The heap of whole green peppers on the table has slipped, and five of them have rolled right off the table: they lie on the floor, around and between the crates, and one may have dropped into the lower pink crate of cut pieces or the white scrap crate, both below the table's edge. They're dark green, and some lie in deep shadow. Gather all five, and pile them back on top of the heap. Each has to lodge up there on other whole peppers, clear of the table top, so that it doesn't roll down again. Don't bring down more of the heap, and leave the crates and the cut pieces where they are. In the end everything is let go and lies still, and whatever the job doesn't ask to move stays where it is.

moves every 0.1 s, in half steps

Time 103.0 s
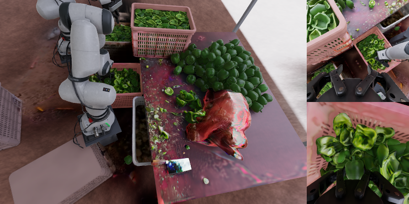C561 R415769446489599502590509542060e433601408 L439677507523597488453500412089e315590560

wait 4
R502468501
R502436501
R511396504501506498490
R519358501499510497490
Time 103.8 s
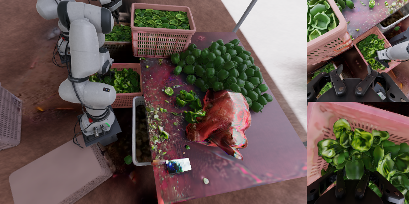C561 R416764449489599504591508540060e433597404 L439677507523597488453500412089e315590560

R540340496497516497490
R556336493497524497490
R576348490497530497490
R589364490499532497490
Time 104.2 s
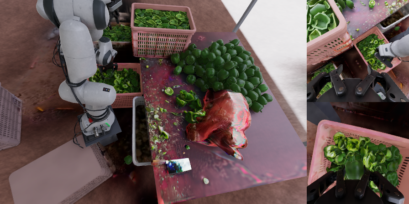C561 R426744453491599506595506531060e433584390 L439677507523597488453500412089e315590560

R600382488499534497490
R606394490498536499490
R598412489498532499490
R587424490498528499490
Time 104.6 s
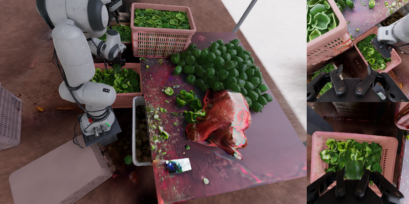C561 R443731455494599509599505516060e436577378 L439677507523597488453500412089e315590560

R574434489498524499490
R569438492498522499490
R570440494498522499490
R573442499498522499490
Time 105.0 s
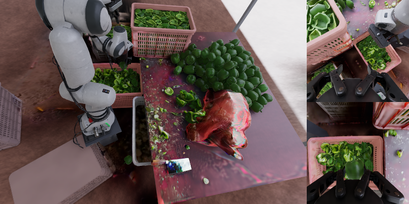C561 R456724456495599512600504505060e438575373 L439677507523597488453500412089e315590560

R577442501498522499490
R577442501498520499490
R577444501496520499490
R577444501496520499490
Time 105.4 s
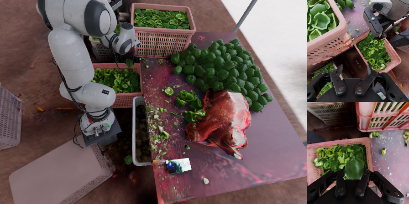C561 R469718458497599514600503496060e440574370 L439677507523597488453500412089e315590560

R577444501496520499490
R575446500498520499490
R577446499499520497490
R578446497499520497490
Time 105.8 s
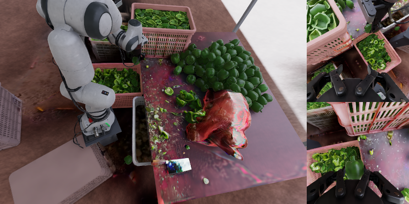C561 R482712460500599516599502487060e442574369 L439677507523597488453500412089e315590560

R576446496496520499490
R576446496496520499490
R578446497498520499490
R578448497499518497490
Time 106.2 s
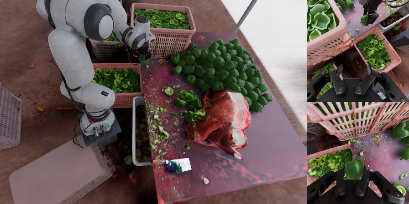C561 R496706461503598518598501478060e444573368 L439677507523597488453500412089e315590560

R579450495499520497490
R579452495497520497490
R578454497496520499490
R580456498496520499490
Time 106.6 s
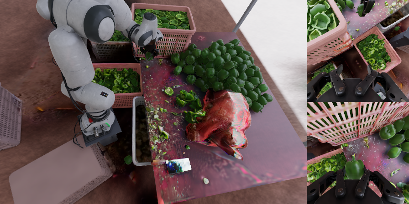C561 R509699461506598520595500470060e446574367 L439677507523597488453500412089e315590560

R584458499496520499490
R584462499496520499490
R584462499497520497490
R585464500497520497490
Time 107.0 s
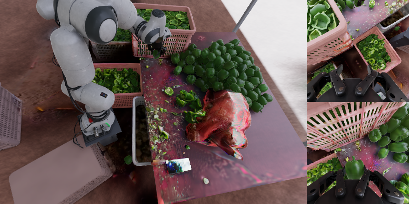C561 R522693462510597521593499462060e448574368 L439677507523597488453500412089e315590560

R584464499497520497490
R584464499496520499490
R586464498496522499490
R584464499496522499490
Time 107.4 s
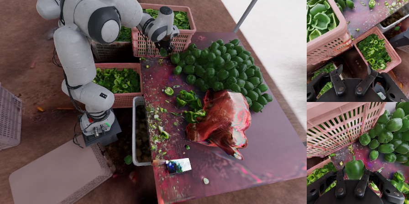C561 R535688462514597522589498455060e451576370 L439677507523597488453500412089e315590560

R586464498499522497490
R586464498499522497490
R584466497499520497490
R584466497498522499490
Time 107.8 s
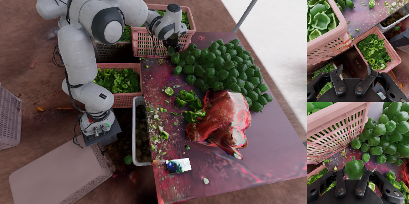C561 R549683461519596523585495447060e454577372 L439677507523597488453500412089e315590560

R585466500500522500490
R585468500500522500490e537520516
R585468500503522499490e539522516
R586470498503522499490
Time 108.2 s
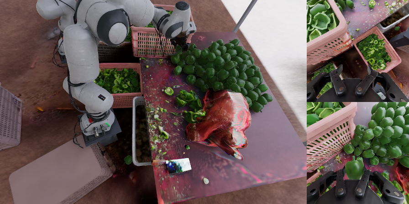C561 R563678460524594523580495440060e459580374 L439677507523597488453500412089e315590560

R584470497503522499490
R585472502503522499490
R585474502504524500490
R585476502504524500490
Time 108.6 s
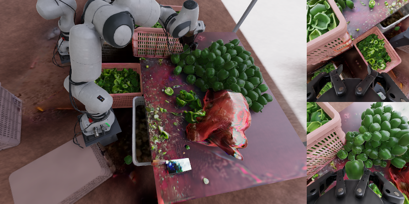C561 R577673458529593524574494433060e463583376 L439677507523597488453500412089e315590560

R588478498504524500490
R591478497504524500490
R591480497507524498490
R593484496507526498490
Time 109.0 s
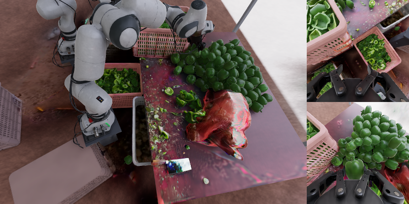C561 R590670457535591524567494426060e469587379 L439677507523597488453500412089e315590560

R596486495510526497490
R596488495510526497490
R598494496510526495490
R601498497512528496490
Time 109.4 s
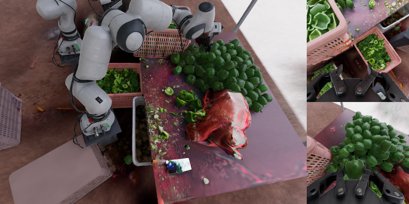C561 R604668454539588525559497419060e475592381 L439677507523597488453500412089e315590560

R601500497513528494490
R605508498515528493490
R605516498516530491490
R603522498519530490490
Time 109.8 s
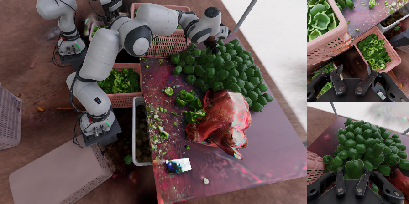C561 R618670452546585526548500412060e482600383 L439677507523597488453500412089e315590560

R599534498519530490490
R594544499521530491490
R590548499521530491490
R577556501521530491490
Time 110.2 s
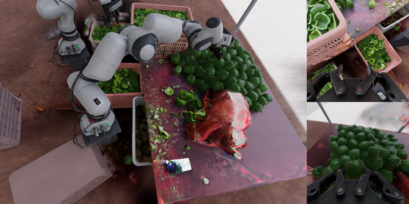C561 R630677450553580526537506407060e488609385 L439677507523597488453500412089e315590560

R563556504520526492490
R549552505517522494490
R540542506515520495490
R531528507512516496490
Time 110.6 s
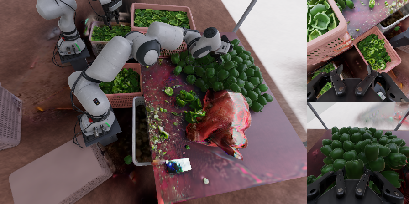C561 R636686449559577526528511405060e492617387 L439677507523597488453500412089e315590560

R525520507511514498490
R521514506511512500490
R518512504509510499490
R516512504509510499490
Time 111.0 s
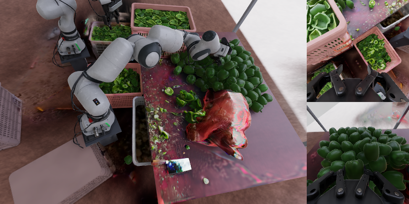C561 R638689449560575526525513404060e493621388 L439677507523597488453500412089e315590560

R514514503509508499490
R513514505509508499490
R513512505507508498490
R511506506506508500490
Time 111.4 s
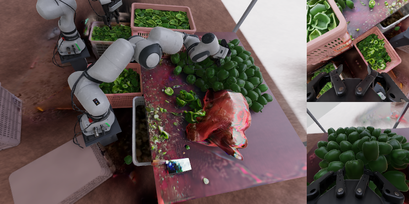C561 R639692449561575526523514404060e494623388 L439677507523597488453500412089e315590560

R508502507506506500490
R507498505506506500490
R507496505506506500490
R507496505506506502490
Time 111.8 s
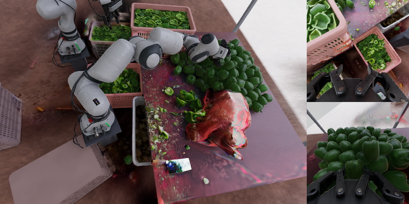C561 R640692449562574526523515404060e494623388 L439677507523597488453500412089e315590560

R505496504504504501490
R505498504
hold
hold
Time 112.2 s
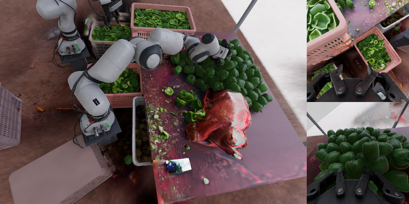C561 R640692450562574527521517404060e495624388 L439677507523597488453500412089e315590560

hold
hold
hold
hold
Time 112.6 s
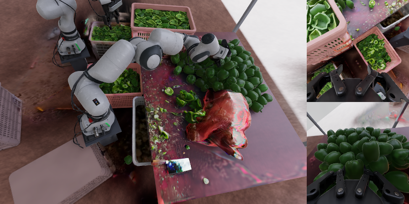C561 R641692450562574526521517404060e495624388 L439677507523597488453500412089e315590560

hold
hold
hold
R498506499
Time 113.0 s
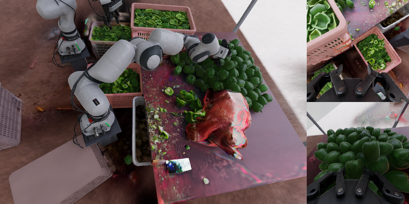C561 R640692450562574526521517404060e495625388 L439677507523597488453500412089e315590560

R498510499
R498512499
R498516499
R499520497
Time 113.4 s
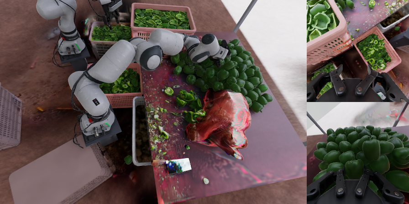C561 R640693450561574526521517404060e495625388 L439677507523597488453500412089e315590560

R501518498
R501518498
R501518498
R502514501
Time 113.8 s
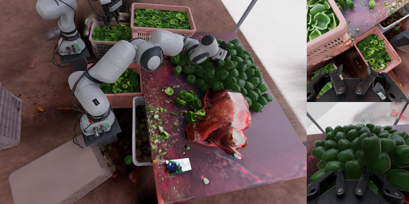C561 R640696450560575526521517404060e495626388 L439677507523597488453500412089e315590560

R502516501
R504516500
R504514500
R504518501
R504524501
R500500500500500500490
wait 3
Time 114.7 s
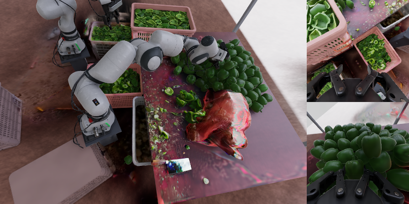C561 R640697450560575526521517404060e496626388 L439677507523597488453500412089e315590560

R500500500500500500514
R500502500500500500511
R500500500500500500511
hold
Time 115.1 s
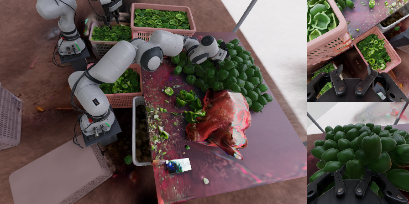C561 R640697450560575526521517404071e496626388 L439677507523597488453500412089e315590560

R499504497
R499504497
R499504497
R499504497
R498504499
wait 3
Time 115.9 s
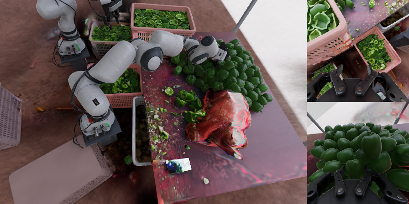C561 R640697450560576526521517404071e495625388 L439677507523597488453500412089e315590560

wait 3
R476458489
R453414478502498501500
R427380460502494505500
R406358444504490508500
R414394451501490509518
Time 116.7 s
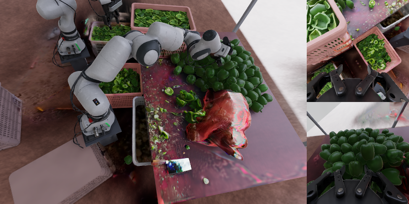C561 R636682445560575528521519404073e491613385 L439677507523597488453500412089e315590560

R400414437501488513518
R392432428503484516515
R395448421502482518500
R400454414502482518500
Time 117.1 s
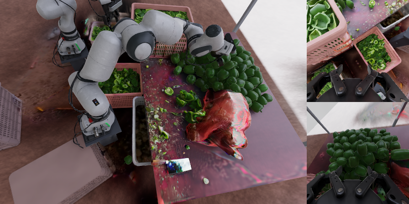C561 R627672435555578531524521405089e484597377 L439677507523597488453500412089e315590560

R403458415503482516500
R409468417503482516500
R413476419503482514500
R417480418503482514500
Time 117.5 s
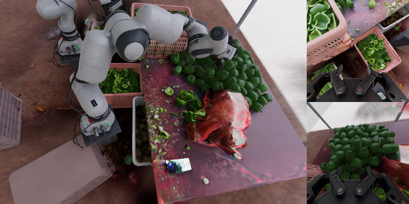C561 R618667422546581535527525407089e478588368 L439677507523597488453500412089e315590560

R422486416501484513500
R425488415501484513500
R427490415502484511500
R429496416502484511500
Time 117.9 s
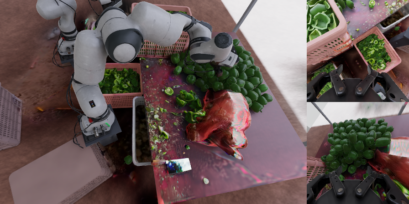C561 R610667409539584538530527409089e473582361 L439677507523597488453500412089e315590560

R431498415503486510500
R433500416503486510500
R433502416503486510500
R436504414503488510500
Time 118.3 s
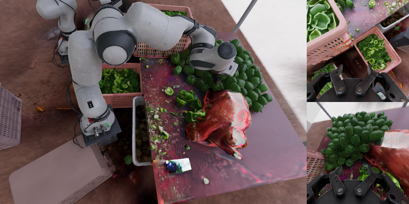C561 R603668396531586541533530411089e469579355 L439677507523597488453500412089e315590560

R438506415504488508500
R438508413502488507500
R438508413502488507500
R438508415502490507500
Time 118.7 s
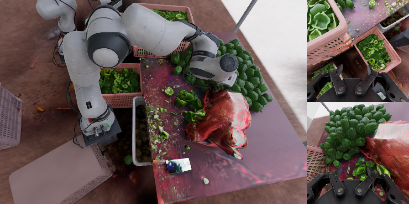C561 R597671383525587542535532412089e466577351 L439677507523597488453500412089e315590560

R438510415502490507500
R437510417502490505500
R439512418502490505500
R439512418502490505500
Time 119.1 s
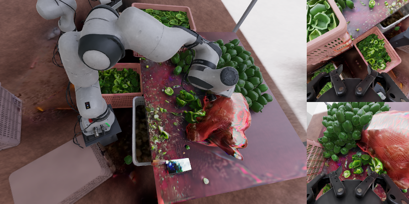C561 R590674370520588543536534413089e464575347 L439677507523597488453500412089e315590560

R438514419502492505500
R438514419502492505500
R438514419503492503500
R438516419503490503500
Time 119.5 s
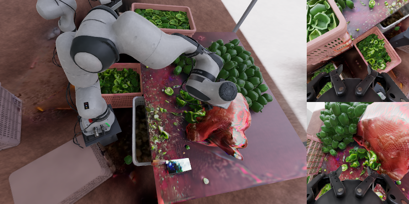C561 R582678357515588544537537415089e462574344 L439677507523597488453500412089e315590560

R437516421503490503500
R436516421501492503500
R435516423501492503500
R435518423501492503500
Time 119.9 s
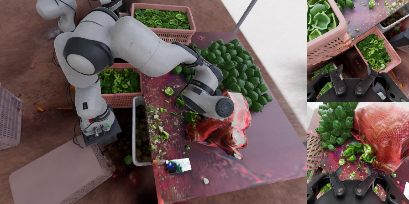C561 R575682345512588546538539416089e461574341 L439677507523597488453500412089e315590560

R433518422501492503500
R431520421499490502500
R431520421499490504500
R430520423499490502500
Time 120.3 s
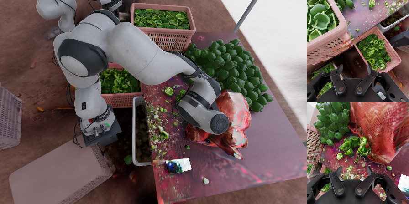C561 R568686335509588547539541417089e460574339 L439677507523597488453500412089e315590560

R430520425499492502500
R430520425499492502500
R427520426499492502500
R426522428500492500500
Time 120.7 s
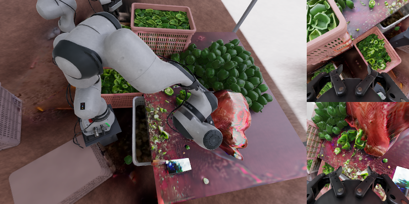C561 R559690323506588548539542418089e460574336 L439677507523597488453500412089e315590560

R426522428500492500500
R426524430502490501500
R426524430502490501500
R428526429500490500500
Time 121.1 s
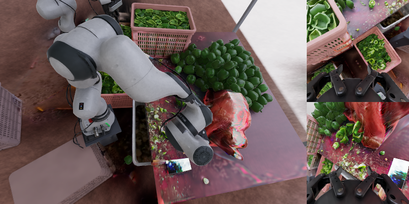C561 R548695312504587550541544420089e459574333 L439677507523597488453500412089e315590560

R428532429500492500500
R428536431500492500500
R427538432500492500500
R427540432500490500500
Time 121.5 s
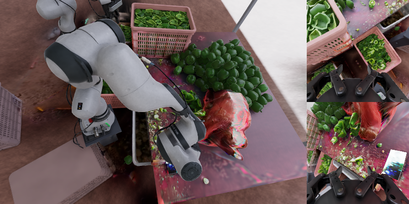C561 R540699303504586551542545421089e459574331 L439677507523597488453500412089e315590560

R426540434503490499500
R426540434503490499500
R426542436503492499500
R427542437501492496500
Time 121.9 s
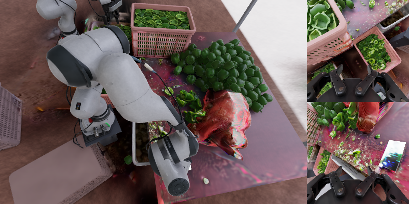C561 R528706292503585552544546423089e462576328 L439677507523597488453500412089e315590560

R429544439501492496500e513512471
R429544444504492495500
R428546446504492495500
R430548448504492495500
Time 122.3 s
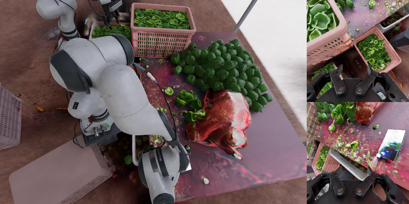C561 R517713284503584554547546425089e464578324 L439677507523597488453500412089e315590560

R434552454504492495500
R435554457505492493500
R437556457505492491500
R437558457505492491500
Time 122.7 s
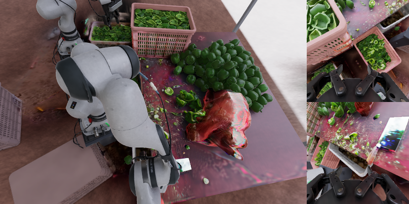C561 R507721277503583556550547427089e468581319 L439677507523597488453500412089e315590560

R436560455504492489500
R438560454504492489500
R440564454504494489500
R444568456502494488500
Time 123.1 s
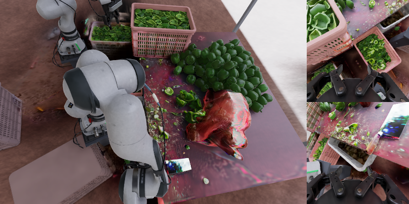C561 R496729272506581558553547429089e472586312 L439677507523597488453500412089e315590560

R444570460503492486500
R449576464502492488500
R450582467502492488500
R454586468502494488500
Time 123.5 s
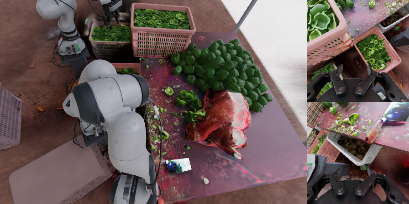C561 R487739269509579561557546432089e476593305 L439677507523597488453500412089e315590560

R458592470500494489500
R459596472500496489500
R462598475497496490500e504568431
R467602479497496490500e502570432
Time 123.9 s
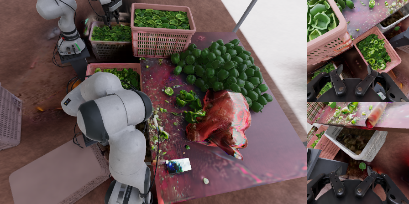C561 R480752267511578562560544433089e479602296 L439677507523597488453500412089e315590560

R470604483497496490500
R474602484499496491500
R477604487499498491500
R480608490499498491500
